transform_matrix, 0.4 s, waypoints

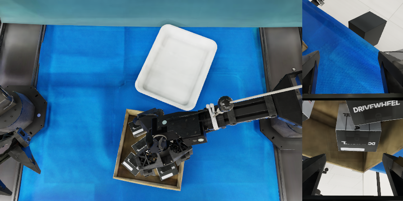R -164 -40 99, -38 -13 -92, 38 -92 -3, 69. L -198 297 246, -63 -54 -56, -65 76 -1, 70. Camera -161 6 800, 28 0 -96, 2 -100 1
right matrix: 0.842 0.384 -0.379 -0.164 0.362 -0.923 -0.129 -0.040 -0.399 -0.028 -0.916 0.099; gripper: 0.069
left matrix: -0.431 -0.648 -0.628 -0.198 -0.355 0.761 -0.543 0.297 0.830 -0.011 -0.558 0.246; gripper: 0.070

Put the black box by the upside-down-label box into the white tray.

right matrix: 0.848 0.367 -0.382 -0.163 0.330 -0.930 -0.162 -0.046 -0.414 0.011 -0.910 0.048; gripper: 0.070
left matrix: -0.430 -0.648 -0.628 -0.198 -0.354 0.762 -0.543 0.298 0.830 -0.011 -0.557 0.246
